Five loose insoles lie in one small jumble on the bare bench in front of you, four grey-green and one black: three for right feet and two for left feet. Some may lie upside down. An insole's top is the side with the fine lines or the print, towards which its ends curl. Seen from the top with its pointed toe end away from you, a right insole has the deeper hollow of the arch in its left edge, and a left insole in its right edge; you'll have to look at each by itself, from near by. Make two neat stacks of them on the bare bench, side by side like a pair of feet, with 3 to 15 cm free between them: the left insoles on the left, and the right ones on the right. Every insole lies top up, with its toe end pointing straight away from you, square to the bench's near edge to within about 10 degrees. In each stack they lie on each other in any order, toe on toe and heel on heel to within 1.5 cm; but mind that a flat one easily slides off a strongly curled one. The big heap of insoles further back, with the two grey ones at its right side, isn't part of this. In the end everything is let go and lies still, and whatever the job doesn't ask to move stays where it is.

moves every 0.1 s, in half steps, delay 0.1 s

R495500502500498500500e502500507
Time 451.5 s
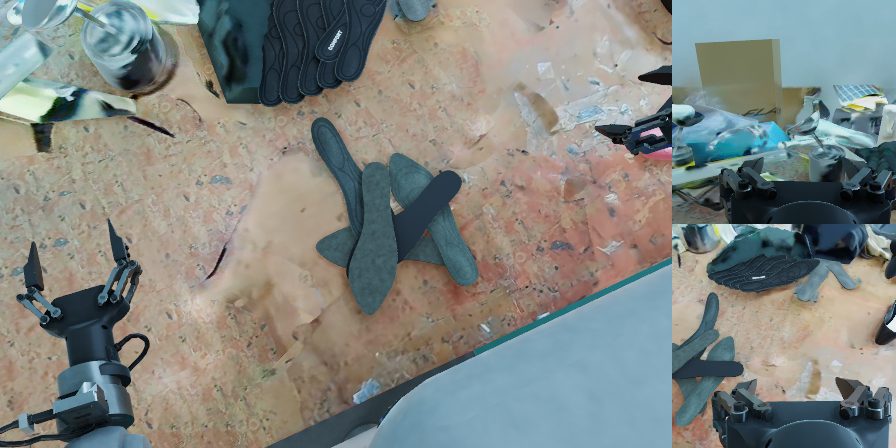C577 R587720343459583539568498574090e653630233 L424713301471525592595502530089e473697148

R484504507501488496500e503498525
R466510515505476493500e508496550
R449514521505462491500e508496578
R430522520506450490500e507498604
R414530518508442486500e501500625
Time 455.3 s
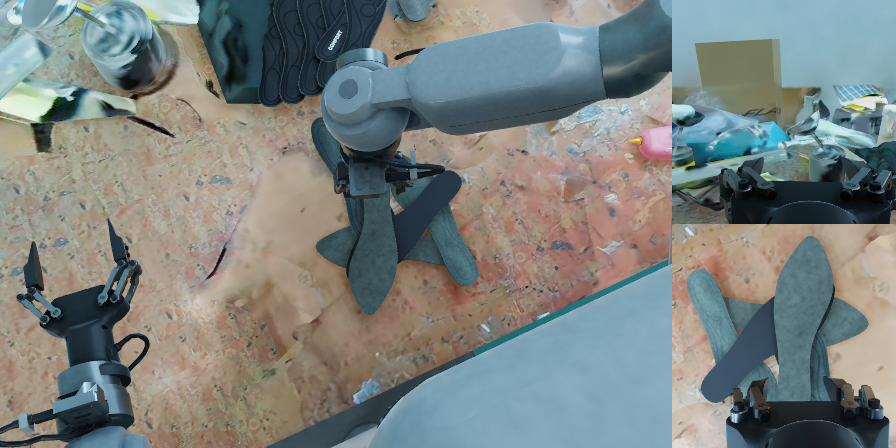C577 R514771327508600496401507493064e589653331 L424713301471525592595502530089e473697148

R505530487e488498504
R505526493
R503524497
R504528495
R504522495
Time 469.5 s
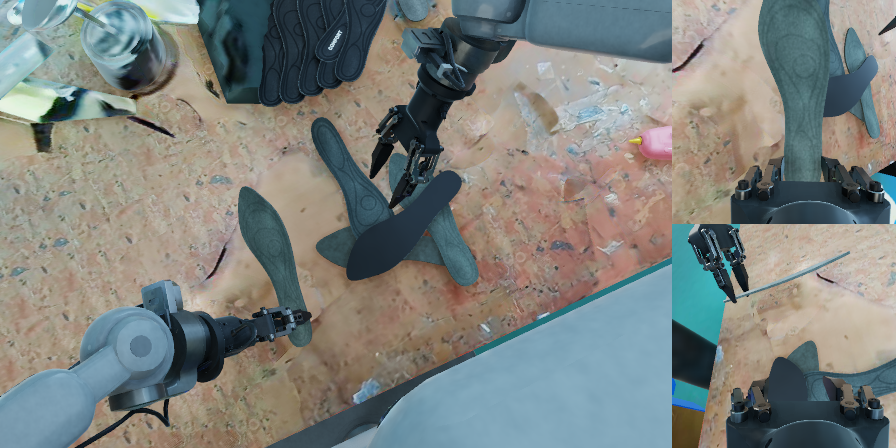C577 R516755324463576447460539583063e606641327 L489759279555580522579441518042e389660210

R519508501519484496500 L512510479494502515490
R521508502520484497500 L512512479492502514490
R520510503523482496500 L510516478491500518490
R521508502519484495500 L512512481492500516490
R519508501519484496500 L512512479492500516490
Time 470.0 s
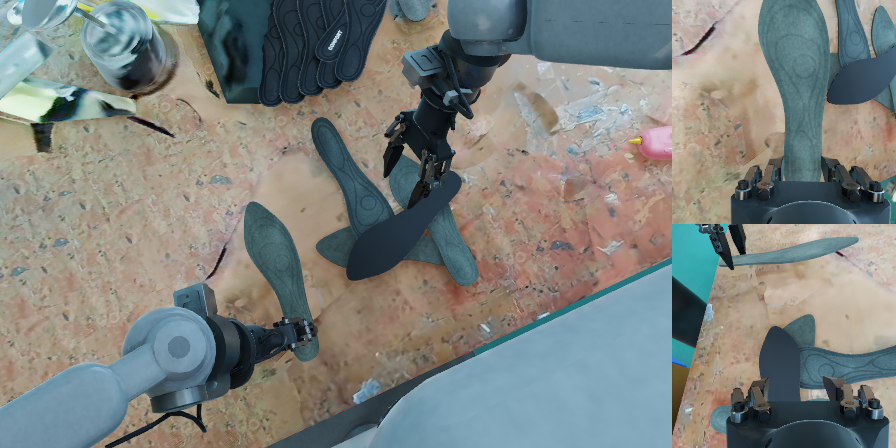C577 R522759325474587458449525583063e608637326 L491763275542589516587456522042e391664216

R523510502522484498500 L510516478491500518490
R522510500520484497500 L514514475492502514490
R518508498517486496500 L510512478492500514490
R516508502517486496500 L508512479492500514490
R517508500516488498500 L512510481493500512490
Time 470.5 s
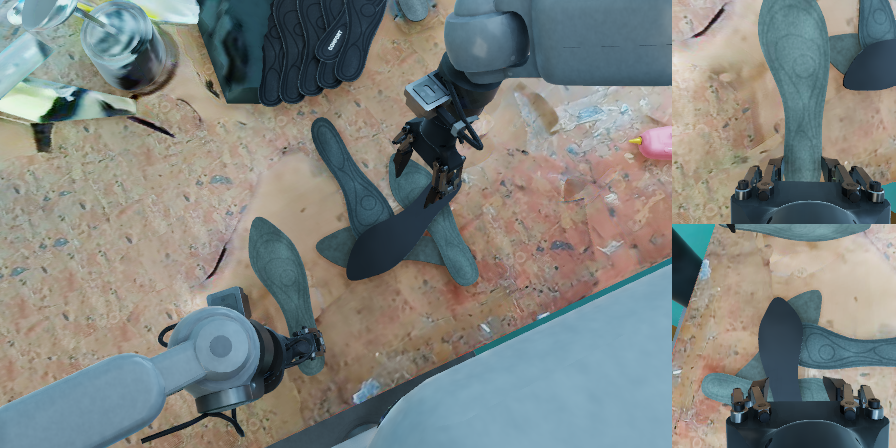C577 R528762326482594471439513578063e610635325 L493766270528596510592471525042e395668225

R513506499513490499500 L508512484494500510490
R513504499511490498500 L508510486495500509490
R511504500511490498500 L503512486494500510490
R511504500511492498500 L503510486494500510490
R510504497510492497500 L504510489495500509490
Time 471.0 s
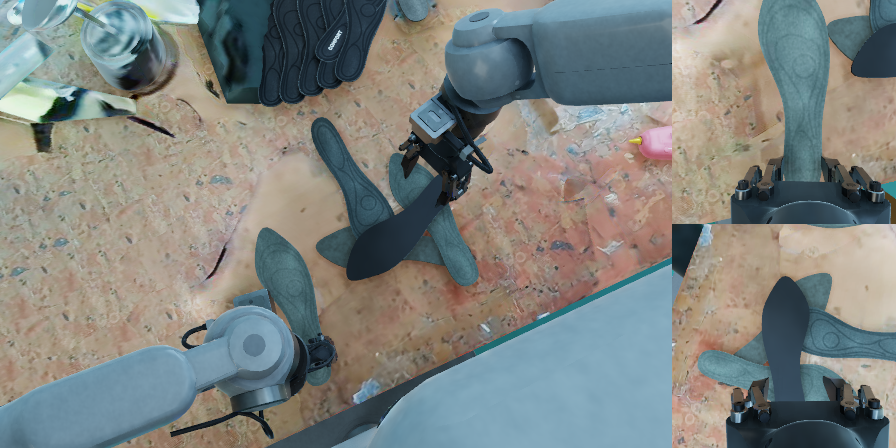C577 R531765327487597481432505573063e611633325 L494769267519598505594481527042e399672231

R507504498509492499500 L504508491495500507490
R506504500507494498500 L502508490497500507490
R507502498505496498500 L501506492
R504500500506496500500 L501506492499500504490
R503500499506494500500 L500506494496500505490
